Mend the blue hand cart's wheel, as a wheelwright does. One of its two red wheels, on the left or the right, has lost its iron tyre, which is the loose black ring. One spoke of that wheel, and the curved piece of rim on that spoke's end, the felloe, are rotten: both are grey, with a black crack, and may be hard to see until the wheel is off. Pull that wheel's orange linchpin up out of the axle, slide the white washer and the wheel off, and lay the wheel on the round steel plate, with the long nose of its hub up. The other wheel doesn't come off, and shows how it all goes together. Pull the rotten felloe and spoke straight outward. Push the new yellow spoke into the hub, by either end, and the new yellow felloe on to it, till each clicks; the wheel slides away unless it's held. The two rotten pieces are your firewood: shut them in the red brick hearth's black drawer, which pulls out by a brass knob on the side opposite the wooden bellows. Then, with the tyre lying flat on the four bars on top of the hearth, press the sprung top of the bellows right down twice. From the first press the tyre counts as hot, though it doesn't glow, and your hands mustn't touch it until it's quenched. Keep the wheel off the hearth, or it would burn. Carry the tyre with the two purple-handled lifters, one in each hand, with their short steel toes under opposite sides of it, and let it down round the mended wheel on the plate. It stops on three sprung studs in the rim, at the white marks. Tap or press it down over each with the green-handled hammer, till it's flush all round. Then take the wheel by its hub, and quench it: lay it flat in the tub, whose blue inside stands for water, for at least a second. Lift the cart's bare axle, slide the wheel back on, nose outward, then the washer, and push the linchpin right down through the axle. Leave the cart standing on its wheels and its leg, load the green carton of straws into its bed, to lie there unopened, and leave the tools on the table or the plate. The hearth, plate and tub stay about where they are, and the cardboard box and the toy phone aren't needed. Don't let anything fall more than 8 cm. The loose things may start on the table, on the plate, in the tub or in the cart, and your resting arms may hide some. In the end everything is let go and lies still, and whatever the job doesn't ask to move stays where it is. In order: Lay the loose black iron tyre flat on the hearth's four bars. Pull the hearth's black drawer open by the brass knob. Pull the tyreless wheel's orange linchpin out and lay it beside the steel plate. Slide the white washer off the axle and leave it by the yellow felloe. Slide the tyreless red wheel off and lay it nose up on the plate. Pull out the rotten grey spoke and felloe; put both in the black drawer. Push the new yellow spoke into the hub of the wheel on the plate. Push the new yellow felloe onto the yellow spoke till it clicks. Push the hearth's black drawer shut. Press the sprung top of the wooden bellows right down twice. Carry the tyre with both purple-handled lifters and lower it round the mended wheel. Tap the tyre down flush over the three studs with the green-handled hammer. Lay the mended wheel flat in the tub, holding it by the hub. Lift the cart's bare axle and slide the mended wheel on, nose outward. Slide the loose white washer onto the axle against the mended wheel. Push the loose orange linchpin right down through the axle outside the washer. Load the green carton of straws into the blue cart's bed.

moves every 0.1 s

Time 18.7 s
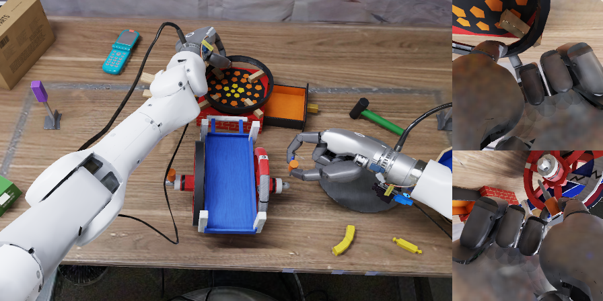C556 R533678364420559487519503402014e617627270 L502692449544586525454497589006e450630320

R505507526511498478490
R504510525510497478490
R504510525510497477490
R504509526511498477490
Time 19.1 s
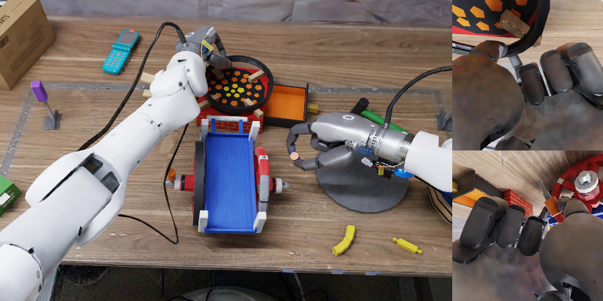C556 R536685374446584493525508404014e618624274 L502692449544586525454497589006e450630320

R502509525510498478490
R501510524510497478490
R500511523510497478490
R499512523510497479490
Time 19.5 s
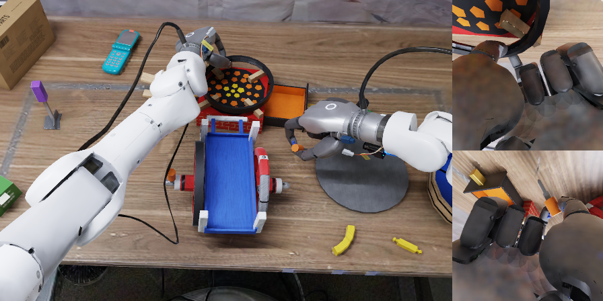C556 R538692383478597505532512406014e616624279 L502692449544586525454497589006e450630320

R499512522509497479490
R499513522509497478490
R498512522509497478490
R497512520509497479490
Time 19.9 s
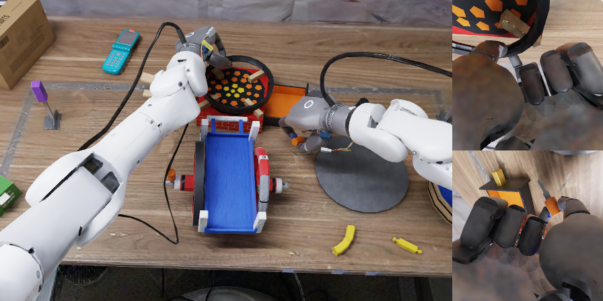C556 R541698392511598517539511409014e610628286 L502692449544586525454497589006e450630320

R497513519508497481490
R497516514506497486490
R498520511504498489490
R500521505501500494490
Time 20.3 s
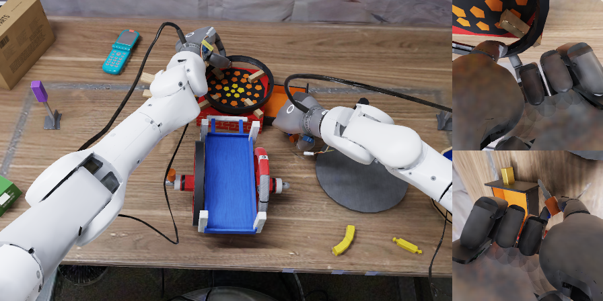C556 R540705398529592525544510411014e605631291 L502692449544586525454497589006e450630320

R498518500
R501510500
R501505499
hold
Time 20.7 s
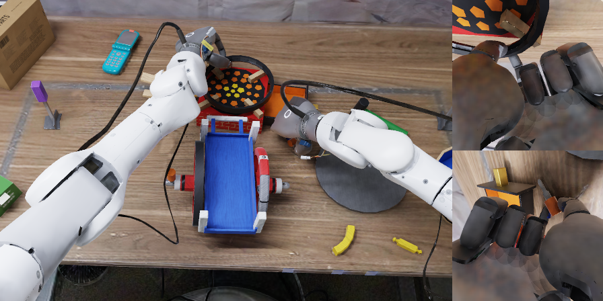C556 R540708398530592524544510411014e603632292 L502692449544586525454497589006e450630320

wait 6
R500500500500500500520
R500500500500500500520
R500500500500500500514
hold
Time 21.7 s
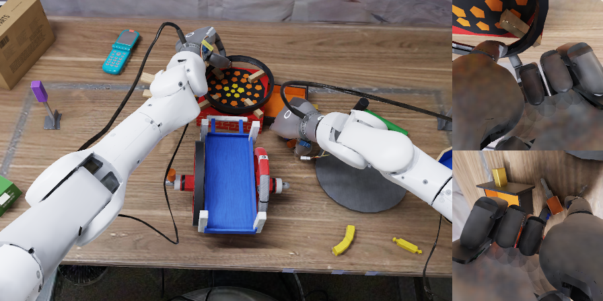C556 R540708398530592524544509411029e603632292 L502692449544586525454497589006e450630320

hold
hold
hold
R497486497
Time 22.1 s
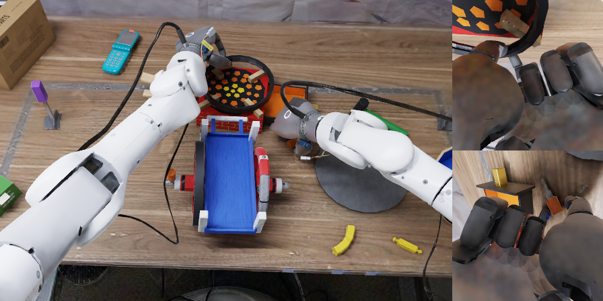C556 R540708398530592524544509411030e604632291 L502692449544586525454497589006e450630320

R495473495
R494457490500503507500
R496449486498506512500
R500452478497508515500
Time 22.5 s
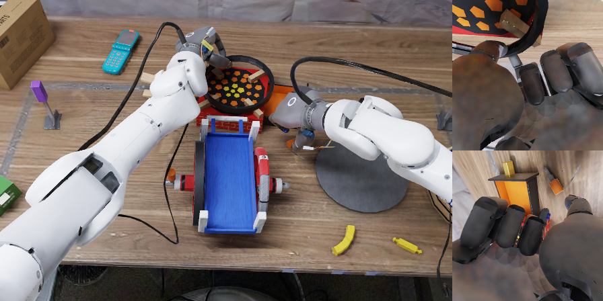C556 R537692392519596520537511408030e609628287 L502692449544586525454497589006e450630320

R499457473496509518500
R499473467495510519500
R499485465495511519500
R499495460494511519500
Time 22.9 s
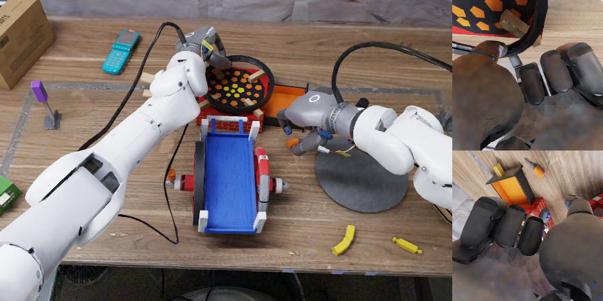C556 R535681380493599512519514403030e617624274 L502692449544586525454497589006e450630320

R498497459494511519500
R499503463494510518500
R499509466494509517500
R500513472495507513500e502504468
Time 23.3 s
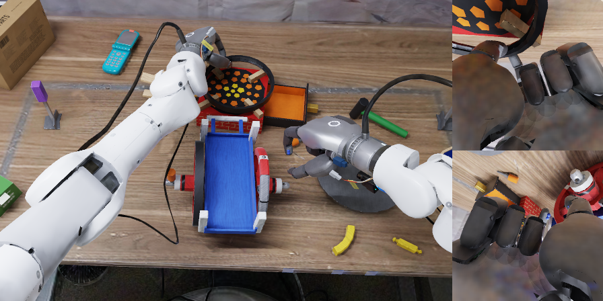C556 R533682367468594509502510401030e622620261 L502692449544586525454497589006e450630320

R500514477495506511500e498511470
R499510484496505509500
R501509488497504506500
R500504494499502503500
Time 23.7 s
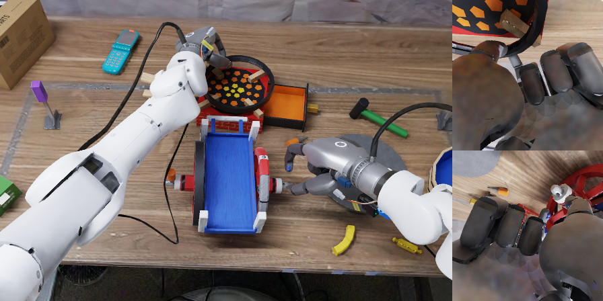C556 R533686361458591507495505400030e621623253 L502692449544586525454497589006e450630320

R500501498
hold
R500498501
R500498501
R500498501
R500498501
R500498501
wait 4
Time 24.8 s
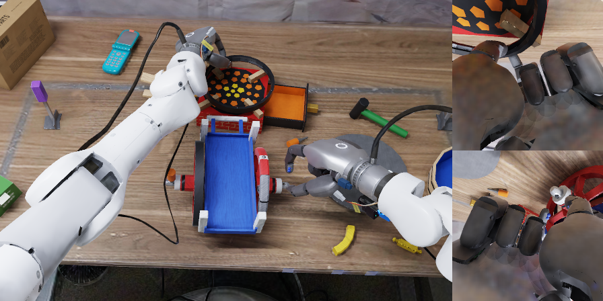C556 R533686361458591507494505400030e621624253 L502692449544586525454497589006e450630320

R496507501500499501516
R492515502500499501516
R492519501499499500508
R491518501
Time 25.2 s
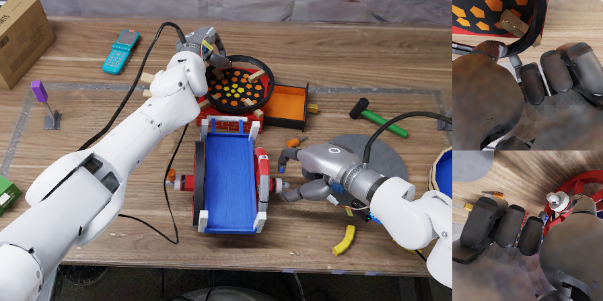C556 R530691361458590507496506400045e619627254 L502692449544586525454497589006e450630320

R493514501
R494512500
R497507501
R499503501
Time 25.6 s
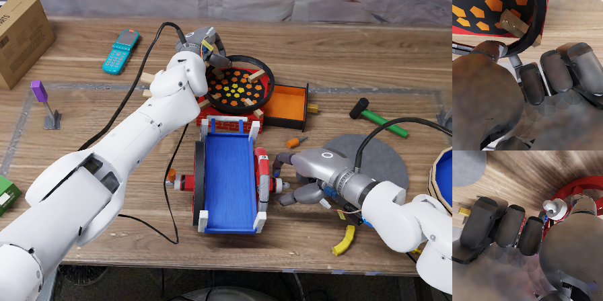C556 R528695362458590506496505400045e617630254 L502692449544586525454497589006e450630320

hold
hold
hold
R500500500500500500460
R500500499500500500460
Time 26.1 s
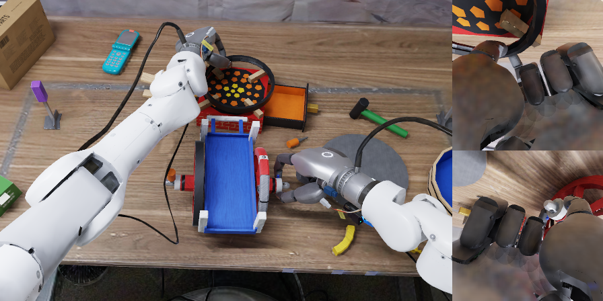C556 R528695362458590506496505400028e617630255 L502692449544586525454497589006e450630320

R500500500500500500475
R500500500500500500475
R500500499500500500475
R509501500
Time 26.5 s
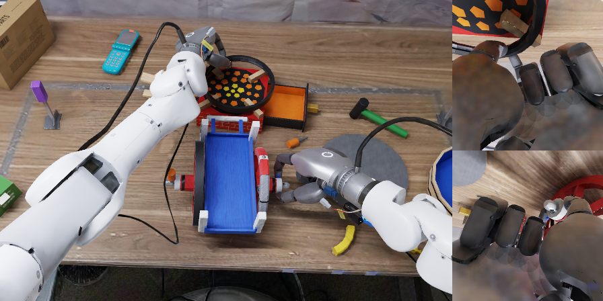C556 R529694362457590506496505400028e617630254 L502692449544586525454497589006e450630320

R518502500
R529504502
R534505501
R530511482500493497490
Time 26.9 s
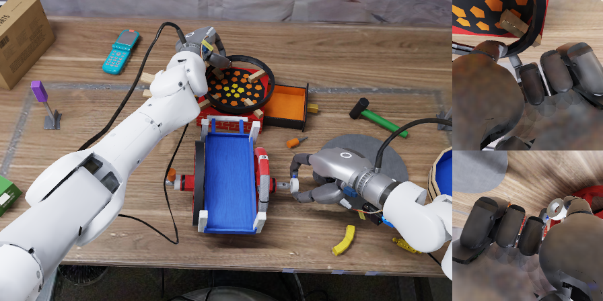C556 R538695361457590506498506400028e620624253 L502692449544586525454497589006e450630320

R524517463499485495490
R518521454497483494490e507482489
R516520456498484493490e503491487
R511517464498487496490
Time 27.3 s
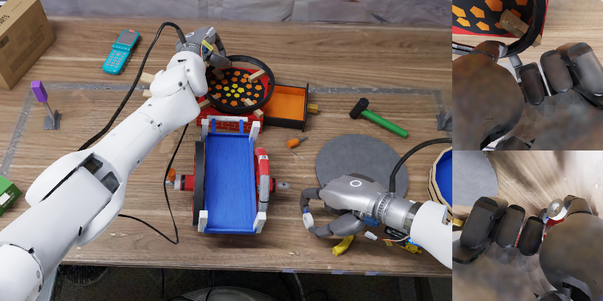C556 R543702344463593495522503403028e623617250 L502692449544586525454497589006e450630320

R509516471498489497490
R507515485499495497490e496511491
R503516493e492521488
R500508500
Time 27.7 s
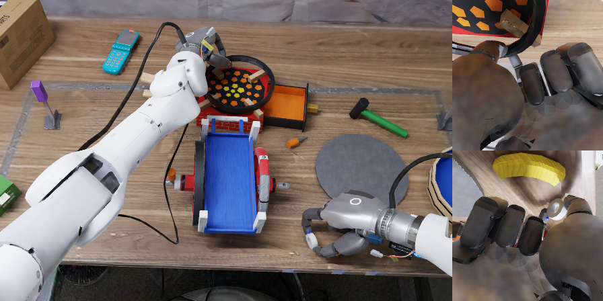C556 R545708338467594491529501404028e622619247 L502692449544586525454497589006e450630320

R501502501
hold
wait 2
R500500500500500500520 L500500500500500500521
R500500500500500500520 L500500500500500500521
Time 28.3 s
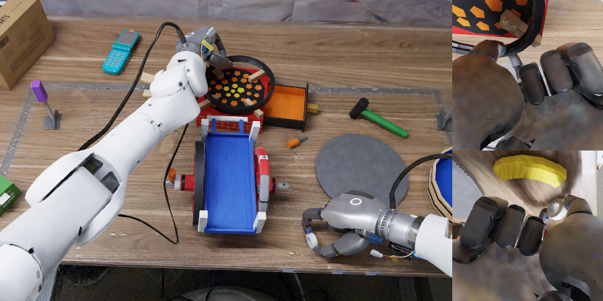C556 R545708338467594491529501404034e622620247 L502692449544586525454497589015e450630320

R500500500500500500515 L500500500500500500514
hold
hold
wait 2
R503485502 L496487497
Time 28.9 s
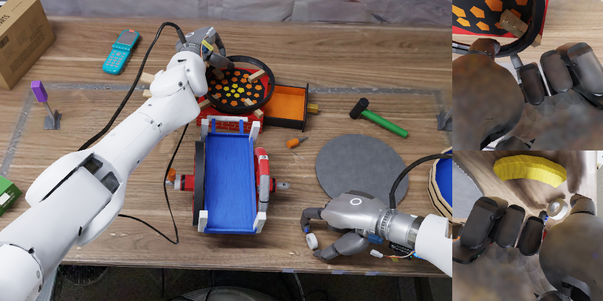C556 R545707338466594491528501404042e622620247 L501692449544586525454498589023e448631320

R507470504500501501500 L492474494501501501500
R506470515495508504500e500500492 L496473485504509505500
R503479522489515507500e493518492 L503481475505517509500
R497484527486518510500 L507491469506521511500
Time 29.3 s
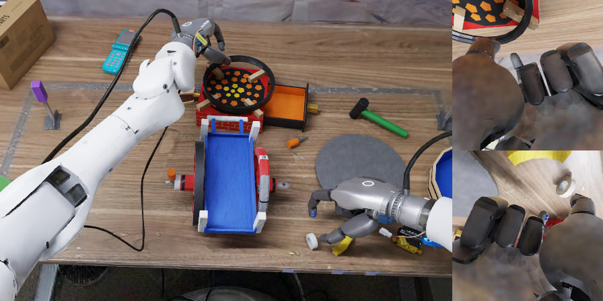C556 R547698344457589486514491401042e622620245 L500682443540589523469490595023e435634317

R496485530486517510500 L508494470506521511500
R492491526484514510500 L508496470506521512500
R489494523482512511500 L508495470506521512500
R489495523481511511500 L507494471506521512500
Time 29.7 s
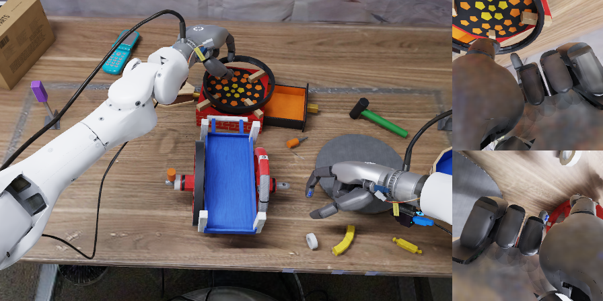C556 R544695352440576475498467406042e618627251 L504680430532593520501479598023e422633314

R489496523481511510500 L507492473506521512500
R489496523481510510500 L507492473506521511500
R488496522481510511500 L506493473506521511500
R488495521480509511500 L505493473506521512500
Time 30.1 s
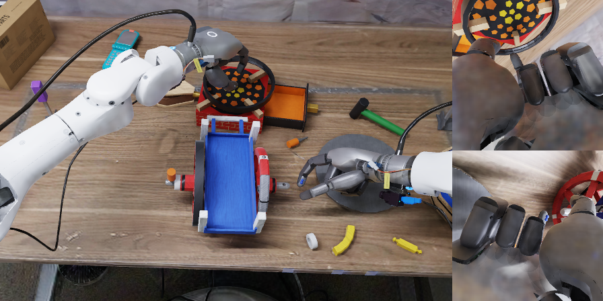C556 R540694360425556465492440420042e613634260 L507677419523595519534473590023e414628314

R487495518479508511500 L506492473506521512500
R486495515481506511500 L507492474506521512500
R486495511481504511500 L506492474506521512500
R489496508483503509500 L506492474506521511500
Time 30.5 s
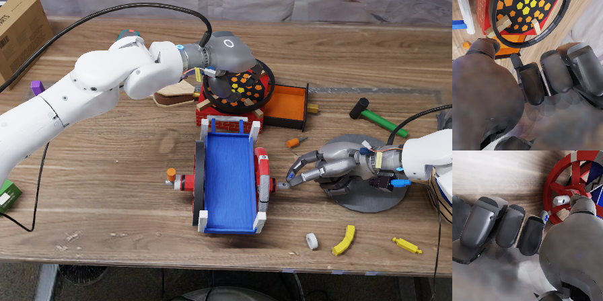C556 R535693364415532458498419441042e608639271 L510674407514597522564474572023e410621317

R491496508487502507500 L506492474506520511500
R493497506491501506500 L506492474506520512500
R494498504493501504500 L507491474507521512500
R497499502496501502500 L507491474507521511500
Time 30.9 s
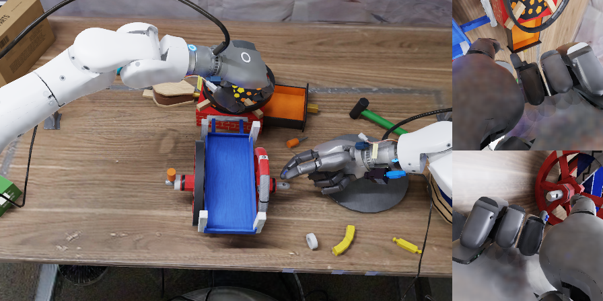C556 R533692366412521457503413451042e605640276 L512671396506596528586481548023e409614321

R498499501 L508491473506521511500
L508491475506520511500
L508491477506519510500
L506493481505515508500
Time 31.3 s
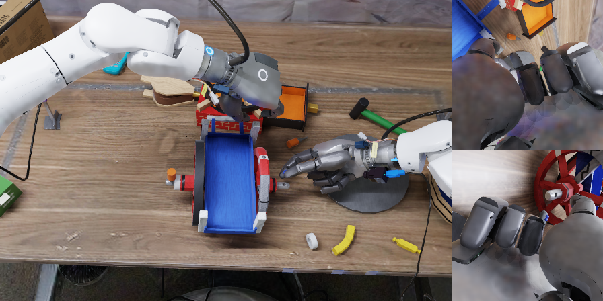C556 R532692366412520457504413451042e605640277 L515668386501594535597491521023e412608325

L505494484504513507500
L503496488503510505500
L503497492502507504500
L501499497501503502500
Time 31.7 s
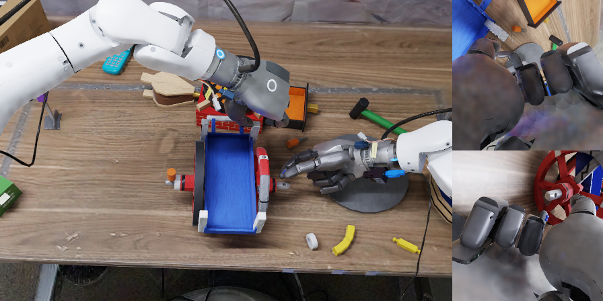C556 R532692366412520457504413452042e605640277 L516667381500592538600497509023e414605327

hold
hold
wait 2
R493501495 L498508504500500500506
R485503491499501499500 L498516508500501500506
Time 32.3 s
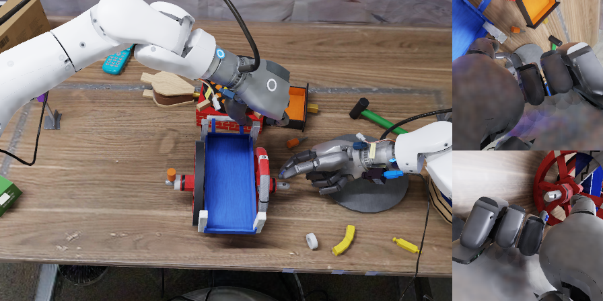C556 R531692365412520457503412452042e604640276 L516668383500592539600497508027e415605327

R481504489 L498521507
R482503489 L499521505
R486503492 L500516504
R489503493 L501513502
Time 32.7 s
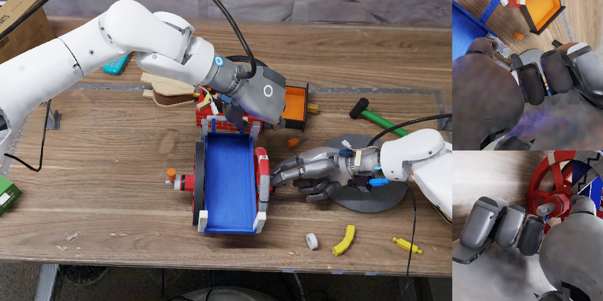C556 R524693362412520458503412452042e604642274 L516675385500592539600497507028e417607328

R494502496 L501507500
R498502498 L500504499
hold
hold
L501501498
L501501498
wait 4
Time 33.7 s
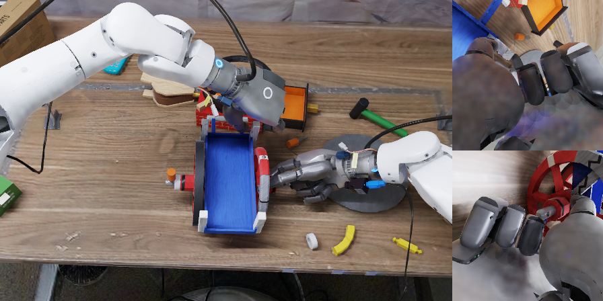C556 R523694361412520457503412452042e603642274 L516676385500592538600497507028e418608328

hold
hold
R500500500500501500460 L500500500500500500471
R500500500500501500460 L500500500500500500471
R500499499500500500472 L500500500500500500490
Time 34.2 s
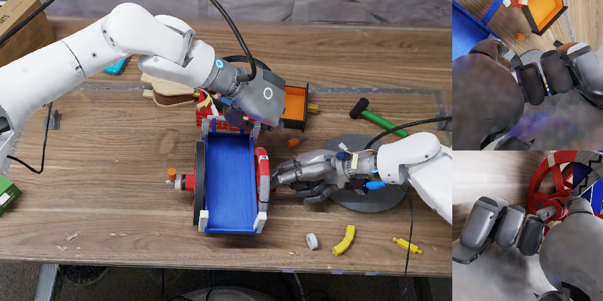C556 R523694361412521458502412452031e603642273 L516676385500592538600497507012e417608327

R500499499500500500472 L500500500500500500490
R500499500500500500472 L500500500500500500490
R498497500499500498490 L497498501499500498490
R497495501498500495490 L494497502498500495490
R496492502498499494490 L492496504497500494490
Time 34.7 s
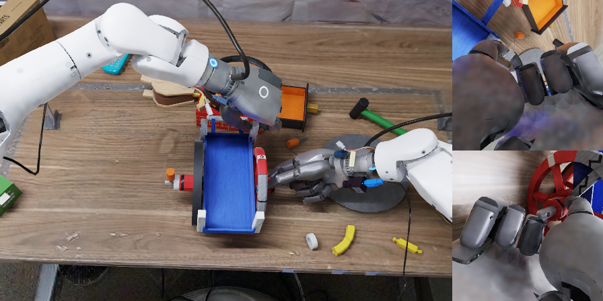C556 R523693361412523458499411455031e604642274 L514676385504593537600493507013e416608327

R496490503498499494490 L491496505497500494490
R508493503499500496490 L494497504498499496490
R520496502 L497498503
R528498502 L499499502
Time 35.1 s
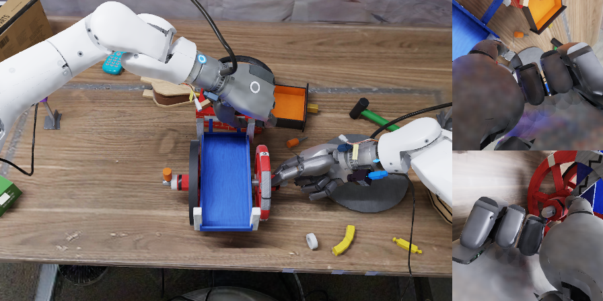C556 R526692361414526457495410456031e605639276 L513675386508594534599489507013e415608327

R529498502 L499498502
R529498502 L499498502
R530498502 L499498502
R535494502 L499499502
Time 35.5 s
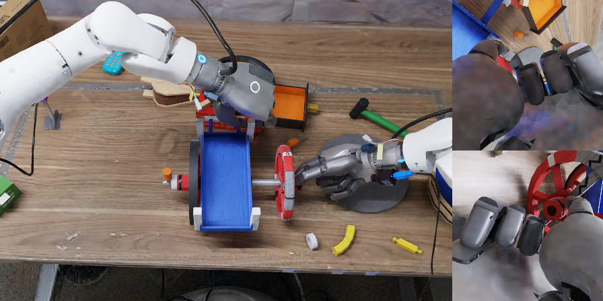C556 R538692361414526457495410456031e609636274 L513675386508594534599489507013e415608327

R539489502501500500490 L499499502
R538487496508493496490 L499499502
R534487489514487491490 L499499502
R530487485516484489490e523469488 L501500500502500502490
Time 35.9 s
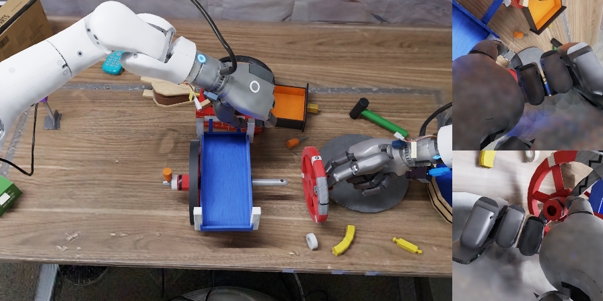C556 R551687358422539451494417444031e615629271 L513675387507594535599490508013e416608327

R527488484517484489490e522468487 L504501499502500504490
R525491486517484488490 L508502496503501505490
R523493487516483488490 L510502494503501506490
R520493493516483489490 L512503493504501508490
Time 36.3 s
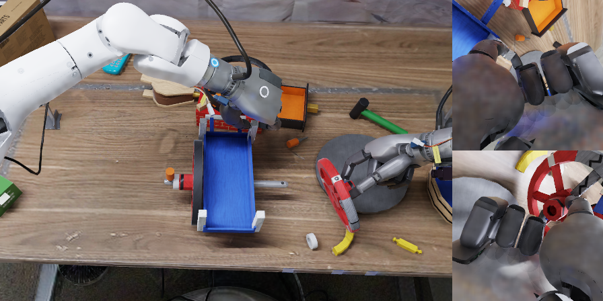C556 R561685353443563447497434425031e621619266 L515677386499592539600498508013e417608327

R519494498517484489490 L514504492504501509490
R517496503517484489490 L516505492505501509490
R515497505517483489490e500501498 L516506492505501509490
R513497508517483489490e498506498 L516507491504501509490
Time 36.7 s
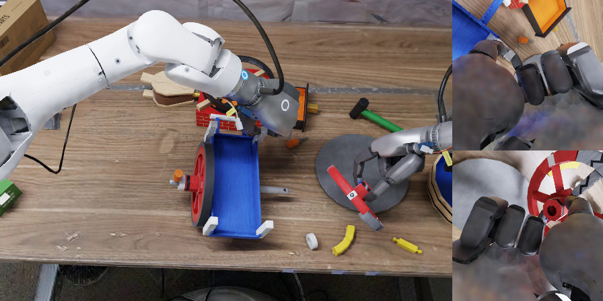C556 R568685354469583453508453412031e623615265 L519679384486588545599511509012e423608329

R511496510517484490490 L516507491504501510490
R512496510517484490490 L515507491504502509490
R513497509517484490490 L514507492504502509490
R513497509517484490490e498507496 L512506495504501508490
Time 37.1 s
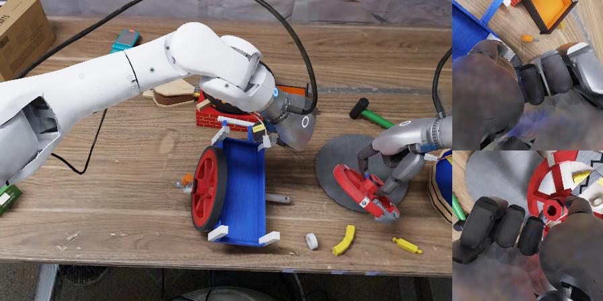C556 R574685357493595471524473407031e623615264 L524683381475583550597524509012e431609331

R512498508516484489490e497512495 L511506495503501507490
R508498512516484491490 L508504497502500505490
R506499515517484490490 L507503498502500504490
R504502519517484490490 L504502498
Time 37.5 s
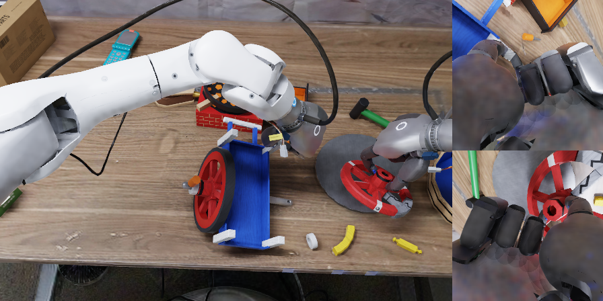C556 R578686362514599494543489410031e622618263 L527684380470579553595530510012e436609332

R501504521517483490490e494514502 L502502498
R497507525517484490490e492517506
R494508529517484491490
R491508529516484492490
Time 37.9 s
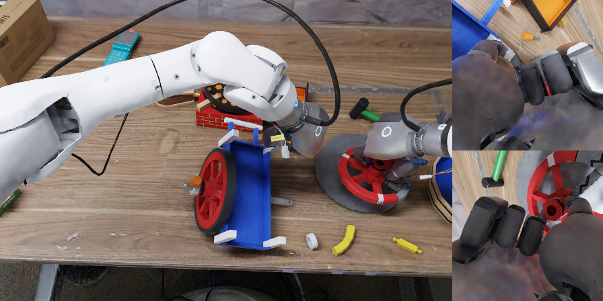C556 R579691372528593523562500422031e620623265 L527684380470579553595530510012e437609332

R491510528515485492490
R492514521511489494490
R493519514507493496490
R496519507504497499490
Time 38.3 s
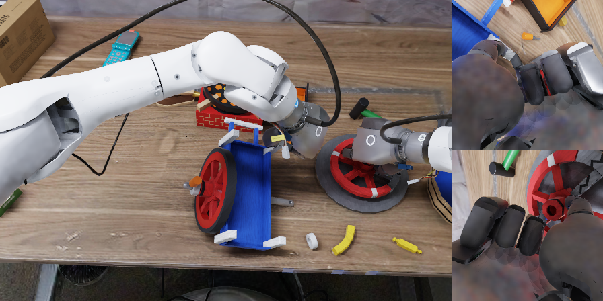C556 R577698379532586539573504432031e617627267 L527684380470579553595530510012e437609332

R497516503
R499508502
R499502501
hold
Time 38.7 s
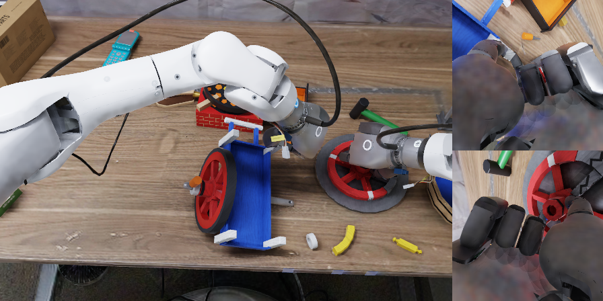C556 R577702380531586540573505432031e617628267 L527684380470579553595530510012e437609332

hold
R500499501500500500518 L499501499500501500521
R500499501500500500518 L499501499500501500521
R500499501500500500515 L499501499499500500515
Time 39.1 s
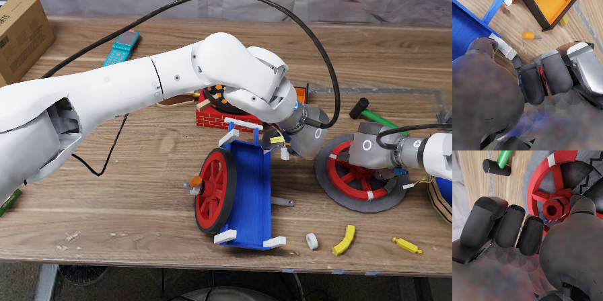C556 R577702380531586540573505432042e617628267 L527685379470579553595531509028e437609332

hold
hold
L501498500
L501498500
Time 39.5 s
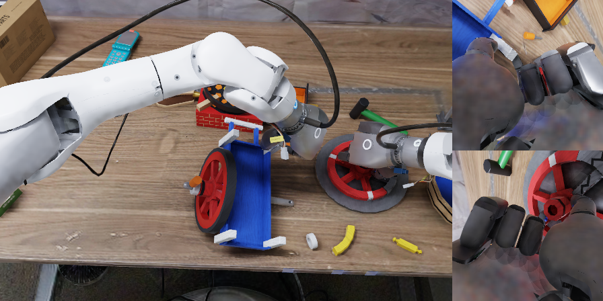C556 R577701380531586540573505432043e617628267 L527685379470579553595531509029e437609332

R497487496 L501498501
R495474492
R500477494500509505500
R506487495500517509500
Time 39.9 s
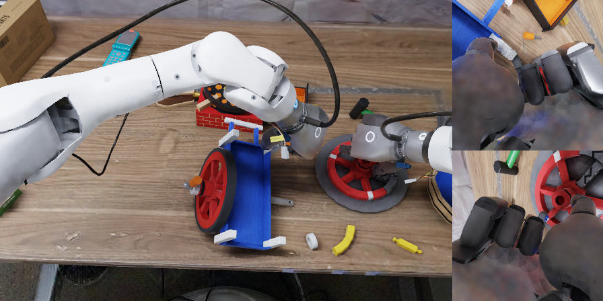C556 R576694378530588537566509426043e617628264 L527685379470579553595530509029e437609332

R508499494499520511500
R507503494498520512500
R508504496498521512500 L505486494
R508503497499521512500 L509472488500499499500
